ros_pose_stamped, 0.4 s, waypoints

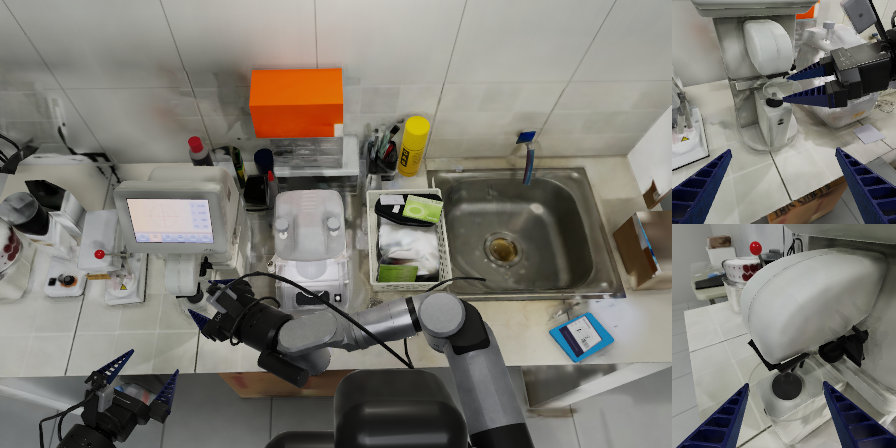R 387 328 189, 49 83 -28, 86 -50 1, 72. L 242 405 209, 88 -40 -25, -40 -91 2, 103. Camera 11 52 1196, 48 -2 -88, -2 -100 1
right_pose: {position: {x: 0.3866, y: 0.3277, z: 0.1892}, orientation: {x: -0.692, y: -0.399, z: -0.523, w: 0.297}}
right_gripper: {position: 0.0715}
left_pose: {position: {x: 0.2422, y: 0.4046, z: 0.2091}, orientation: {x: 0.775, y: -0.158, z: 0.598, w: 0.134}}
left_gripper: {position: 0.1034}

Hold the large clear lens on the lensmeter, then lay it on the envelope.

right_pose: {position: {x: 0.3932, y: 0.3370, z: 0.1901}, orientation: {x: -0.692, y: -0.397, z: -0.524, w: 0.298}}
right_gripper: {position: 0.0665}
